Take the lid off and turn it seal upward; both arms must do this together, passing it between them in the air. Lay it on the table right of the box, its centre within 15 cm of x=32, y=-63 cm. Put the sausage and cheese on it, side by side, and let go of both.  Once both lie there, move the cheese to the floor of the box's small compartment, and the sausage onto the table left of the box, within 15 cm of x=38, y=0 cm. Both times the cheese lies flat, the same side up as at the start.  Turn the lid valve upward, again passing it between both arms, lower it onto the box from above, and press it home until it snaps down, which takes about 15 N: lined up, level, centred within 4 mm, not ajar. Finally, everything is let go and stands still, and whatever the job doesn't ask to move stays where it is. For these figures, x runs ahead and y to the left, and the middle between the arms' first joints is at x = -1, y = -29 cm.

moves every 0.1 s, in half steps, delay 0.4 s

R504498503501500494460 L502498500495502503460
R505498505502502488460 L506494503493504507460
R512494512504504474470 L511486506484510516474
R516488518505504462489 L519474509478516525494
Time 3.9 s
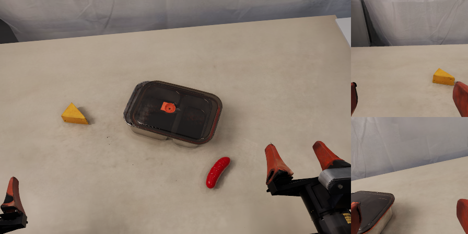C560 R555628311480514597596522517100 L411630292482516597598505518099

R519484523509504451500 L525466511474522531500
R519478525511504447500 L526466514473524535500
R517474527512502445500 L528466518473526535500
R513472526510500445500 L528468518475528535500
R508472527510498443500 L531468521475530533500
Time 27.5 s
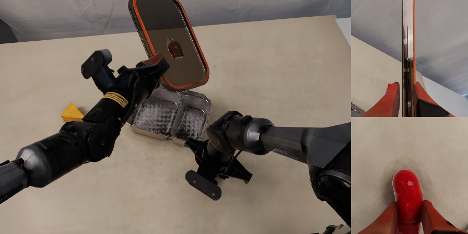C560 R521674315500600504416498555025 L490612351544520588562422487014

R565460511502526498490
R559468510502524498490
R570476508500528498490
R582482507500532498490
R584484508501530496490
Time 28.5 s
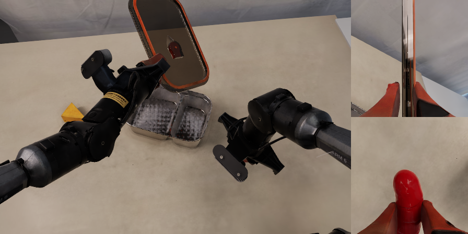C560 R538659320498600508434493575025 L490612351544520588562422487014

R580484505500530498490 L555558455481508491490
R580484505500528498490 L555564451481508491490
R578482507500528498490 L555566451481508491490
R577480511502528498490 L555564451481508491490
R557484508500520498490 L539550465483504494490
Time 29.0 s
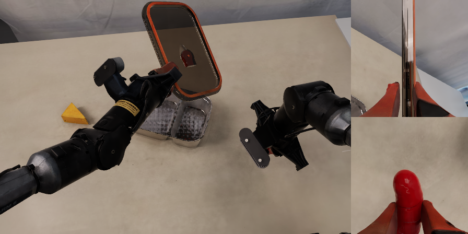C560 R553655324500599511453491588025 L497615346548521585559420487014

R548486505500516498490 L539550465483504494490
R544488502500516498490 L544552462483504494490
R548488503500518498490 L550556457481506491490
R538492499498514498490 L539544465487506492490
R538492499498512500490 L541542465487506492490
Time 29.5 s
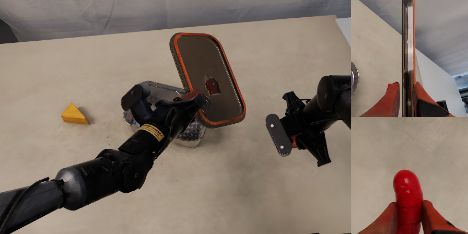C560 R566653327501599512470489595025 L509624337555527579554416491014

R538494499498514500490 L548542462487506492490
R542492502498516500490 L556548457485508492490
R533496498496512499490 L545538464487506492490
R533496498496512499490 L545538464487506492490
R533496498496512499490 L550540460487506492490
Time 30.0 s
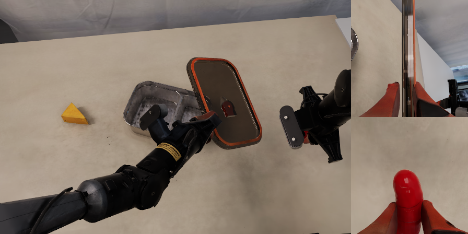C560 R573650329502599515480486597025 L518633329559532574549413498014

R536494499498514500490 L556544457485508490490
R529496498496510499490 L543536466487506492490
R525498495496510499490 L539538469487506492490
R521498495496508499490 L536536471491506495490
R521498495496508499490 L536536473491506495490
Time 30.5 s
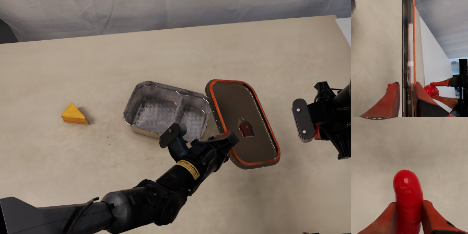C560 R579649330504599515489485598025 L529641321564534568545411503014

R519498495496508499490 L530532476493506495490
R517500494496508499490 L521532483494504497490
R517500494496506499490 L514530490
R515500494496506499490 L509528493
R513500494496506499490 L505522495498502498490
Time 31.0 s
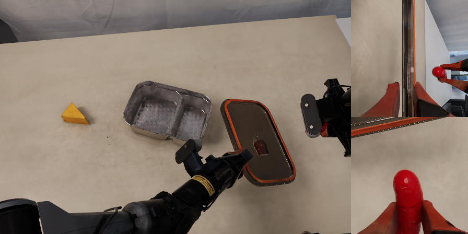C560 R583648331504599516494485599025 L536648316568536564542409508014

R513500492496506499490 L505520495
R511502491496506501490 L503516496
R511500491496506501490 L500518498
R513500494496506499490 L498522498
R511500493496506499490 L498520498
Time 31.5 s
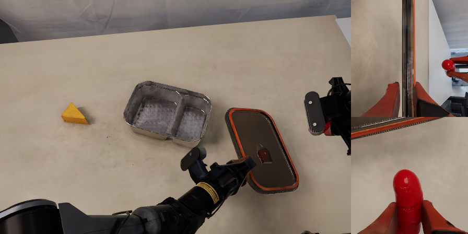C560 R585647332505599516496484599025 L539654313569537562540409509014

R509502493 L498516498
R507502491 L499510496
R507502491 L499508496
R507502491 L499506496
R505502491 L496506497
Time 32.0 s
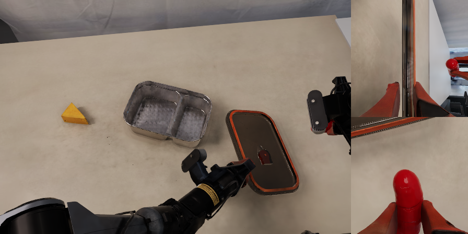C560 R586647332505599516498484599025 L540656313570536562539409509014

R505502491 L496506497
R505502493 L496506497
R505502493 L496508497
R505502493 L496508499
R505502491 L496506497
R505502491 L496508497
R505502493 L496508497
R505500493 L496508497
R505500493 L496508497
R505502495 L496508497
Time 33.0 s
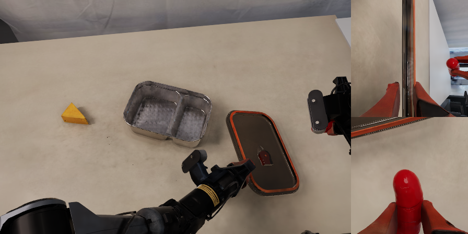C560 R586647332505599516499484599025 L540657313570536562539408508014

R505502495 L496508499
R505500495 L496506497
R505500495 L496506499
R503500494 L496506499
R503500494 L496506499
R505502495 L496506499
R505502495 L496516499
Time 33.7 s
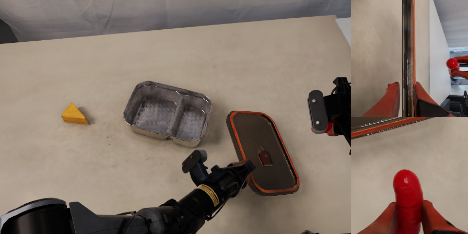C560 R587647332505599515499485599025 L540657313570536561539408509014

R503500494 L498528500
R503500494 L498530500
R503500494 L496528499
R505500495 L496516499498500502527
R505500495 L498508500498500500527
R505500495 L498508500494498503520
R503502496 L496514497487498506500
R503502496 L495530495474496511500
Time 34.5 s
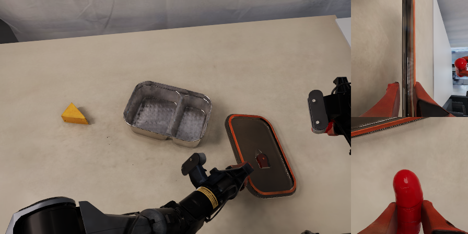C560 R587647332505599515500485599025 L540661313570537561540409509016

R503502496 L493538495464494515500
R503502496 L491540495457492516500
R503502496 L488536496457492516500
R503502496 L479528493464494513500
L469522488470496510500
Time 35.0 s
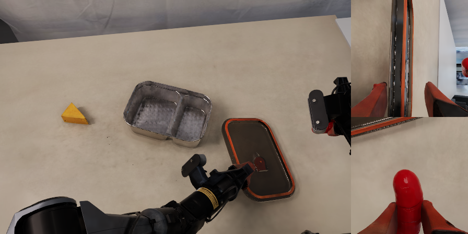C560 R587647332505599515500485599025 L540664312569542559542411515039

L453508477481496507500
L438500469487498504500
L443470472492500503500
L456442482494500501500
L471430492
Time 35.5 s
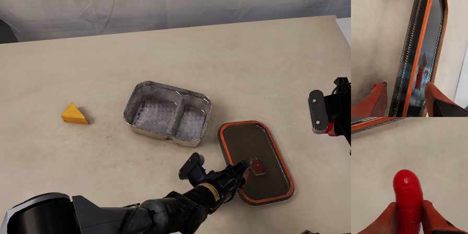C560 R587647332505599515500485599025 L536670310562560551548420536039

R491504493500498500490 L477426503494502499524
R482506485498496502490 L480430511492506499524
R472510482498494502490 L484428516492508499512
R453512471496490499490 L482432528492508501500
R435516463496488499490 L479438535492510503500
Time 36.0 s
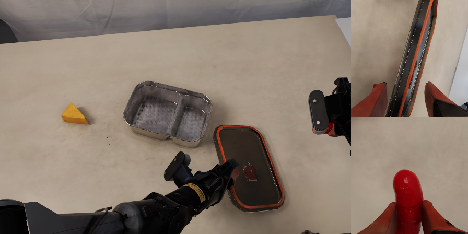C560 R587647331505599514500486599025 L529660307562561550548420537044

R425520455496486499490 L474444541491508505500
R448514469498490500490 L480464526491508505500
R461508478500492500490 L468476528490504511500
R468506485502494500490 L453486536490502517500
R466506483502492500490 L437488548489498521500
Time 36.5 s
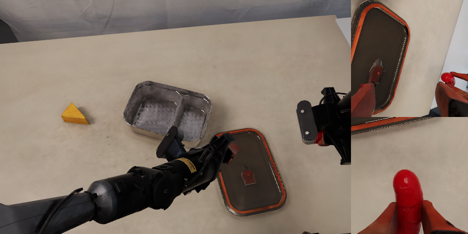C560 R579651326504599510496491599025 L525645314565560546548420537062

R466508483500492500490 L428496551490496525500
R466508485502492500490 L423504546490492527500
R466508485502494500490 L419512543490492529500
R475504490 L437512530491492521500
R477504491504494501490 L436516527489490521500
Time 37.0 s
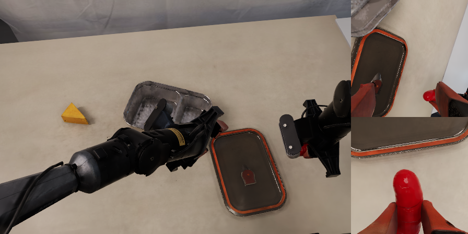C560 R572653320503600506491494599025 L518640323561567544553425540062

R475504490504494501490 L429522529489488525500
R471506488502492500490 L417526533486486528500
R477504493 L432526525489488523500
R477504493 L428530522487486522500
R477504491504496501490 L424534522487484524500
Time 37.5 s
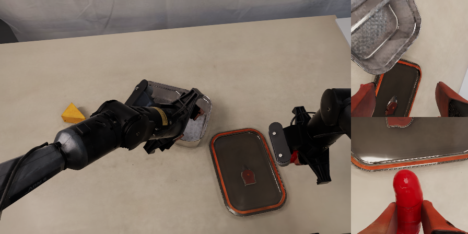C560 R566655316503600504488496599025 L505640332548575545561435545062

R473506488502494500490 L412536526486482528500
R479504493504494501490 L429530518487486524500
R479504493504494501490 L425530516487484524500
R477504493504496501490 L419532515487482524500
R473506490502494500490 L406534519486478528500
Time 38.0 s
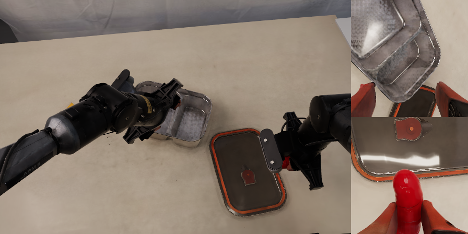C560 R562656314503600503485498599025 L492643339533583545565445553062

R481504493 L424528512487482522500
R482502496 L422528509487482524500
R484502496 L416528509487480524500
R483504494504496503490 L404530511484476528500
R486502496504496503490 L425526506487480522500
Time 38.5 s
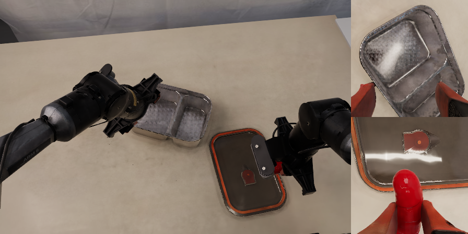C560 R559657311503600501483499598025 L479647343518588544566456561062

R484502496504496503490 L421524503487480522500
R482502496504496503490 L415524500487478524500
R481504493504496503490 L403526503486476528500
R480504495504496503490 L401524500486474528500
R480502495 L409522498486476526500
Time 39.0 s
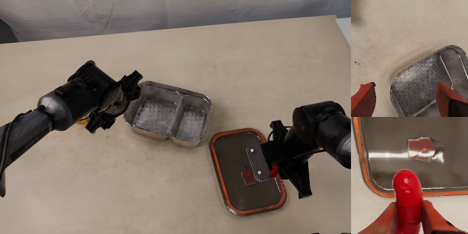C560 R556658310503600500481500598025 L464651347499591541564469570062

R482502498 L422518495487480522500
R486502498 L439514491489484519500
R488502498 L447512491490486515500
R488500498504496503490 L453510489490486513500
R490500501 L457510488490486513500
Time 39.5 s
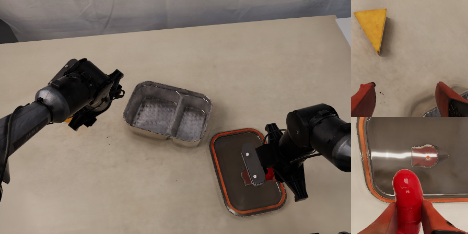C560 R554659308504600500479501598025 L449654350481591536559481579062

R490500501 L459510488490486513500
R490500501 L463510489490488511500
R490500501 L467508487491490509500
R490500499 L467508487491490509500
R488500498 L467508487490490511500
